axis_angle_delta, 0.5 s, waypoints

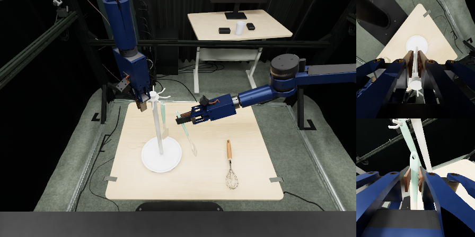R 398 -7 344, -3 91 -41, 91 -14 -38, 13. L 400 119 411, 0 0 -100, 72 69 0, 8. Base. Camera 24 1 803, 63 0 -77, 0 -100 -1

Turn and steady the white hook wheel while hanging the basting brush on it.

right position: 1.1 -0.3 1.9; rotation: -0.04 -0.93 0.37 10.3; gripper: 0.0
left position: 0.7 0.7 0.0; rotation: 0.00 0.00 -1.00 12.9; gripper: 0.8
base: 0.0 0.0 0.0
